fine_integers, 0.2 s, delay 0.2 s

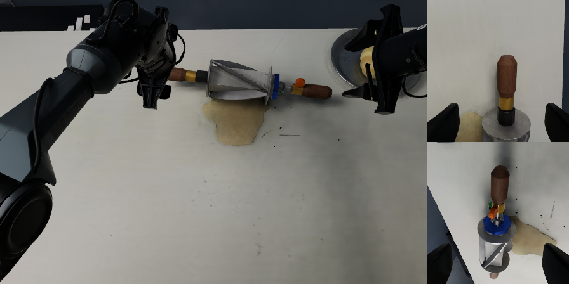R 468 -218 167, 41 38 -83, -91 12 -40, 74. L 512 109 130, 49 -3 -87, 86 -14 49, 73. Camera 66 22 640, 49 -1 -87, -1 -100 0
46846,-21805,16706,-17702,18311,-232,7366,51198,10860,12981,20751,17889,5069,7334

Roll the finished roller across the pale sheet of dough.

46526,-22097,15989,-17691,18545,-129,7389,51384,10568,14282,20433,17674,5245,7389
